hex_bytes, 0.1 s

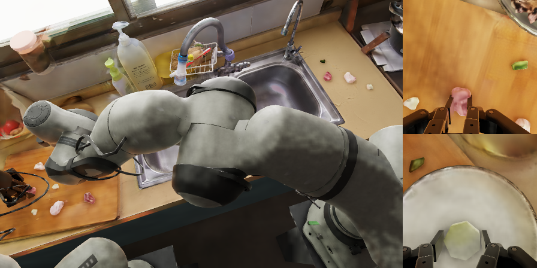R -493 777 324, -17 98 10, 53 0 85, 55. L -705 779 198, 0 100 0, -43 0 90, 21. Camera 807, -11 89 44, 99 12 0

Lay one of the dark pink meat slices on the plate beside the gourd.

80580A7A18008008006088008008007F47FB802FF6
